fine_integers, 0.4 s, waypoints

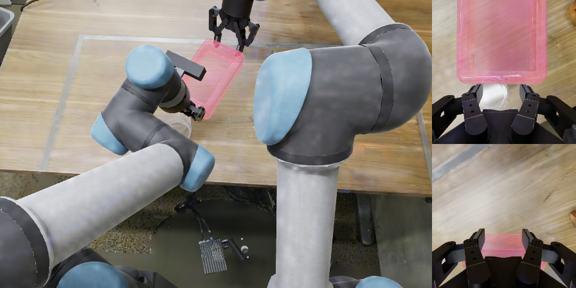R 647 32 126, -28 13 -95, -44 -90 0, 55. L 439 135 126, 27 -13 -95, -45 -89 0, 55. Camera -11 48 896, 42 0 -91, 4 -100 2
64748,3153,12624,-29603,6938,4649,5504,43945,13455,12613,29567,-6986,4497,5545

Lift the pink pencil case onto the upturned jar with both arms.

61439,5494,12747,-29585,6878,4705,5491,41163,15566,12686,29516,-6957,4603,5541
